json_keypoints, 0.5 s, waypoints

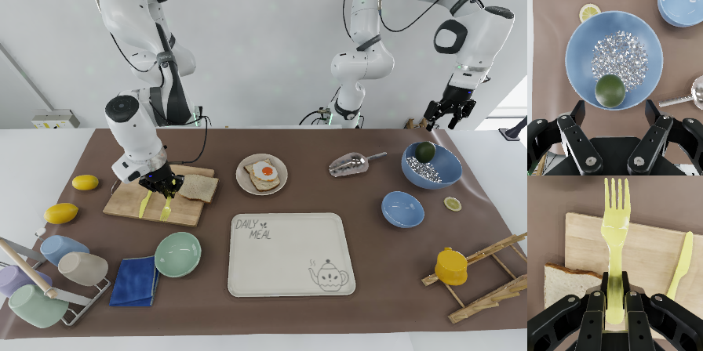R 549 -318 105, 2 1 -100, -1 -100 -1, 16. L 358 596 200, 22 2 -97, 9 -100 0, 79. Camera 981 -35 795, -59 3 -81, 3 100 1
{"right": {"points": [546.2, -318.8, 225.4, 549.3, -299.6, 105.6, 548.8, -336.0, 105.3]}, "left": {"points": [330.9, 593.1, 317.4, 362.3, 546.4, 200.4, 353.3, 645.1, 200.6]}}

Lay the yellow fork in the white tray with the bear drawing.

{"right": {"points": [651.3, -127.5, 229.7, 651.1, -117.9, 109.6, 650.8, -137.9, 109.7]}, "left": {"points": [331.2, 593.5, 318.1, 362.7, 546.9, 201.1, 353.8, 645.4, 201.3]}}
